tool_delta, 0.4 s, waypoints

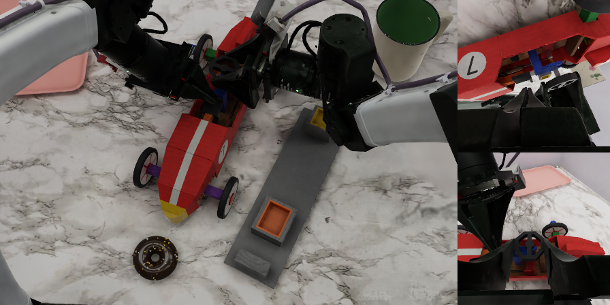R -34 584 411, -92 7 38, 38 -1 92, 46. L -66 592 366, 44 89 8, 43 -29 86, 0. Camera 697, -5 91 41, 100 5 0

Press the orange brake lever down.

R498501499500500500487 L501499504500500500500
